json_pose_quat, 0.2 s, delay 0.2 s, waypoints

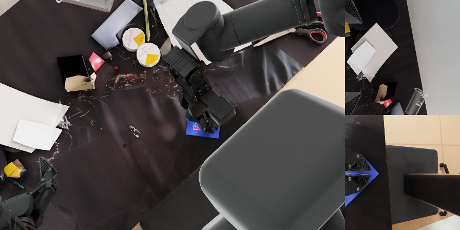R 193 -73 20, -51 -2 -86, -3 100 0, 7. L 366 327 204, 76 -22 -60, -25 -97 4, 108. Camera 138 91 1028, 14 -11 -98, -60 -80 0
{"right": {"position": [0.193, -0.073, 0.020], "rotation": [0.262, 0.017, -0.965, 0.004], "gripper": 0.007}, "left": {"position": [0.366, 0.327, 0.204], "rotation": [0.073, 0.889, -0.106, 0.439], "gripper": 0.108}}

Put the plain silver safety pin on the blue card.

{"right": {"position": [0.192, -0.074, 0.019], "rotation": [0.258, 0.019, -0.966, 0.006], "gripper": 0.022}}
